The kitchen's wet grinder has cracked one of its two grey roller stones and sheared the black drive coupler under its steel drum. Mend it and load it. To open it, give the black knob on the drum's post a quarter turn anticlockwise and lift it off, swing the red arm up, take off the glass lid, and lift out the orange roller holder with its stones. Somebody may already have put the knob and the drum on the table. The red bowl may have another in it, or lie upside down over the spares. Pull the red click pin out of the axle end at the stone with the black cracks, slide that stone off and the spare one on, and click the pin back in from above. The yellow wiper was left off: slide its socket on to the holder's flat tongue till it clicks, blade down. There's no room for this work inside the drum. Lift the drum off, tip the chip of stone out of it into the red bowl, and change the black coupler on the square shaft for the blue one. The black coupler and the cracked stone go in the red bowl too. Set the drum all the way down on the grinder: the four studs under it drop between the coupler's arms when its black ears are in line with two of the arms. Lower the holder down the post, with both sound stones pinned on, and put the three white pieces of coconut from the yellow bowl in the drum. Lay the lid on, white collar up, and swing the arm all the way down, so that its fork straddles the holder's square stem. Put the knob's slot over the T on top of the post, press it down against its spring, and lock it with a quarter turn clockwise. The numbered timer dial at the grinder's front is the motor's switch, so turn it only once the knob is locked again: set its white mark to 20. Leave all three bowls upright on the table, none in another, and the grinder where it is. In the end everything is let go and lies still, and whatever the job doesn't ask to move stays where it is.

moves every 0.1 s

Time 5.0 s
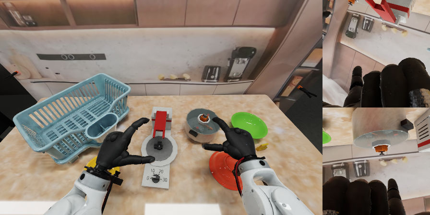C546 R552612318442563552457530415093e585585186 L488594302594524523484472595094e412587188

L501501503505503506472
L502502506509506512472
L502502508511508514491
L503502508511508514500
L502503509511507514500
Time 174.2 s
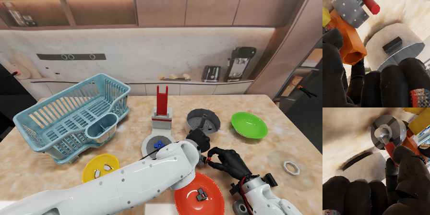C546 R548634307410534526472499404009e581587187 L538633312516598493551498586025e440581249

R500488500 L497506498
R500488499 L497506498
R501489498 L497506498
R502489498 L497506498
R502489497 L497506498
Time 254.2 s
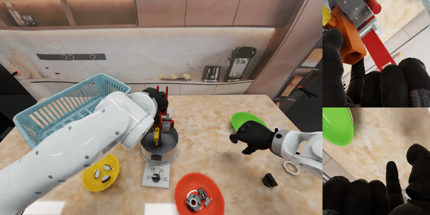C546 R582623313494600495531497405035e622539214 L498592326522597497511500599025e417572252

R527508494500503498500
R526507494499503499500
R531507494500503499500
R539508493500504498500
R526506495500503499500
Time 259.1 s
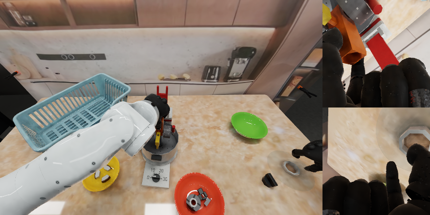C546 R645635302500600500508500400035e622539210 L500599326522598497514500599025e417574250

L498507500
L498508500
L498509500
L498508501
L497508501
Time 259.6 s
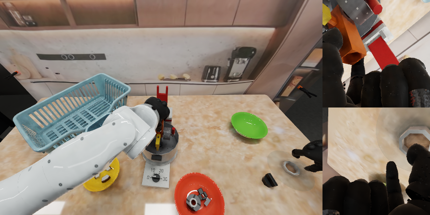C546 R645635302500600500508500400035e622539210 L500602326522598497514500599025e417575249

L498508501
L498508500
L498508500
L498508501
L498508501
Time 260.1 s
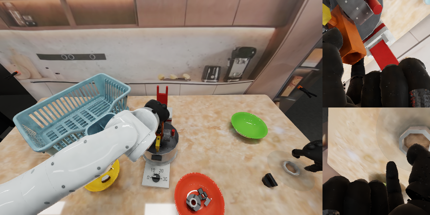C546 R645635302500600500508500400035e622539210 L500606326522598497514500599025e417576248

L498508501
L498508500
L498507500
L498507500
L498508501
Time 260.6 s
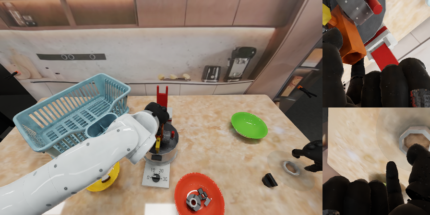C546 R645635302500600500508500400035e622539210 L500609326522598497514500599025e417576248

L498508501
L499508500
L499508500
L499508500
L499507500
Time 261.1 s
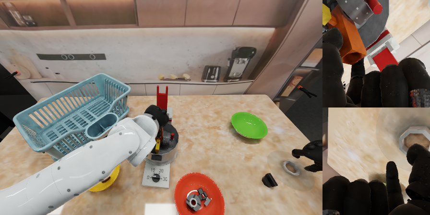C546 R645635302500600500508500400035e622539210 L500613326522598497514500599025e418577247

L499508500
L499507501
L499508501
L499508500
L499508500
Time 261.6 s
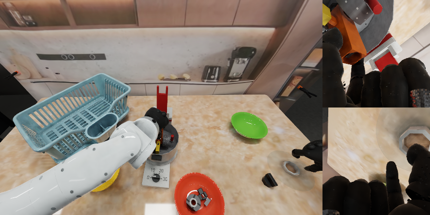C546 R645635302500600500508500400035e622539210 L500616326522598497514500599025e418578246

L499507500
L499507500
L499507500
L499508500
L499508500
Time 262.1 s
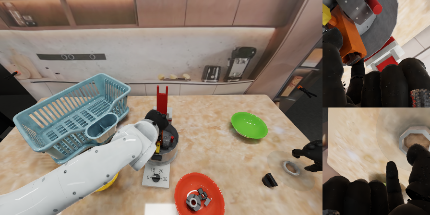C546 R645635302500600500508500400035e622539210 L500619326522598497514500599025e418579245

L499508500
L499507501
L499505500
L500500500
L500500500500500500490
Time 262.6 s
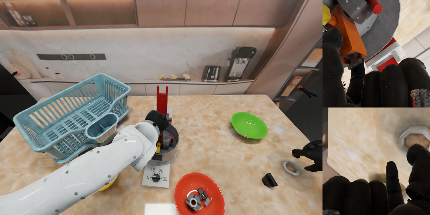C546 R645635302500600500508500400035e622539210 L500620326522598498513499599025e419579245

hold
hold
hold
hold
hold
L499501500500500500524
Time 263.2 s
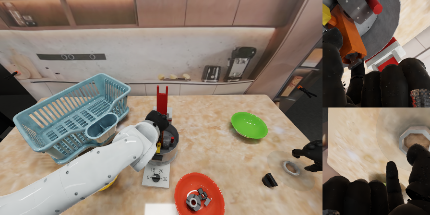C546 R645635302500600500508500400035e622539210 L500620326522597498514499599027e419579245

L499501500500500500524
L499500500500500500515
hold
hold
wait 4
L500488500
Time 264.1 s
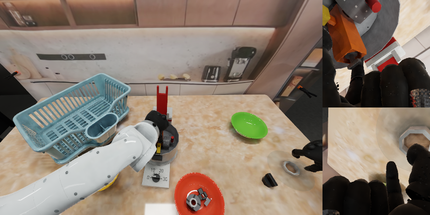C546 R645635302500600500508500400035e622539210 L500619326522597498514499599043e418579245

L500475500
L501467502
L501468502
L488478495500502500500
L474486490500504500500
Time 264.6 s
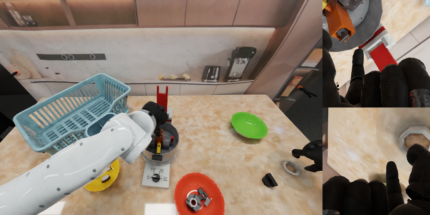C546 R645635302500600500508500400035e622539210 L496607324522597497515500599043e414575246

L476494491500503500500
L478498490501504499500
L472502487500505499500
L466504486500504500500
L468502486501505500500
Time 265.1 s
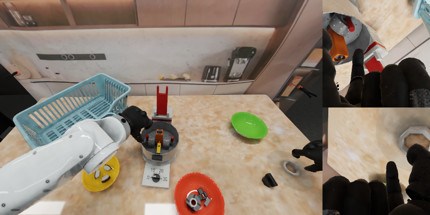C546 R645635302500600500508500400035e622539210 L483607319523597495522500598043e400571238

L468501486500505500500
L467500487500505499500
L468501487500505499500
L467504486500505500500
L468504486500505500500
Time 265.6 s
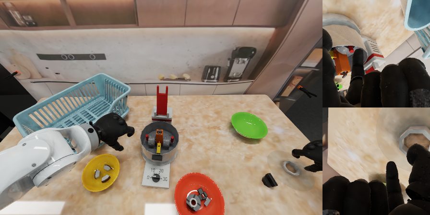C546 R645635302500600500508500400035e622539210 L464608311523597493532500595043e384560224

L469510486500505500500
L470515487500505500500
L470518487499505500500
L474523490499505500500
L478529492499505500500
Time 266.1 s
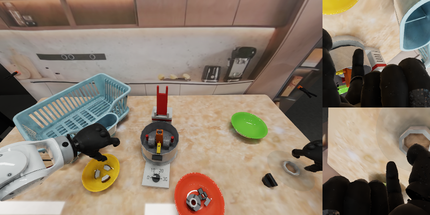C546 R645635302500600500508500400035e622539210 L451616305524597491542499591043e377549216

L481530492499504500500
L486520495
L492518497
L495518498500502500500
L497518497
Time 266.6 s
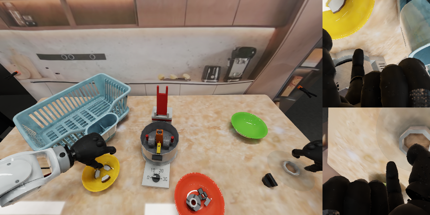C546 R645635302500600500508500400035e622539210 L445627304523597489545499589043e377550215

L496515498
L498512498
L499510499
L499509499499501500500
L499508499
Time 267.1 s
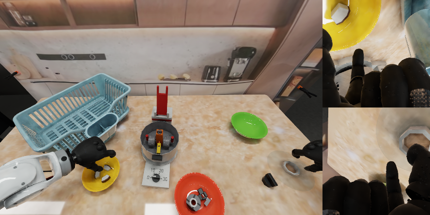C546 R645635302500600500508500400035e622539210 L444632303523597488545500589043e378552215

L499508499e503508497
L500507499e503508497
L500504500
hold
hold
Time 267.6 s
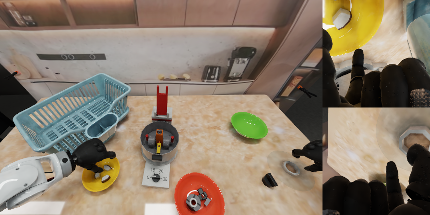C546 R645635302500600500508500400035e622539210 L443634303523597488546500589043e379554214

hold
L500503500500500499482
L499506499500499499482
L499508498499497499494
L499508498499497499500
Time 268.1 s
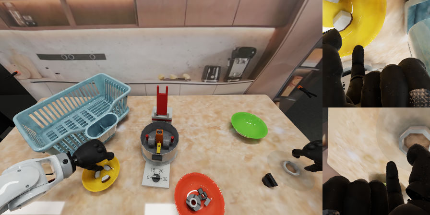C546 R645635302500600500508500400035e622539210 L443636302525596488544500590028e379555214

L499509498499497498500
L499509498500497498500
L499509498499497499500
L499508497499498499500
L499508498499497498500
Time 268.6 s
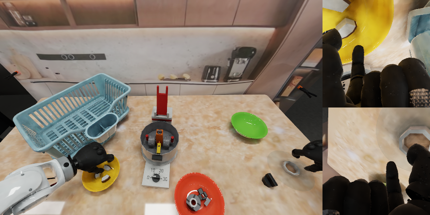C546 R645635302500600500508500400035e622539210 L443639302528595489540499592028e380557213

L499506498
L500506499
L500507500
L501509499
L500508500
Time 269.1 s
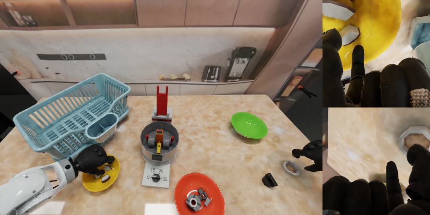C546 R645635302500600500508500400035e622539210 L443643301529595488538500592028e381559213

L500508500
L500508500
L500508500
L500508500
L500506500
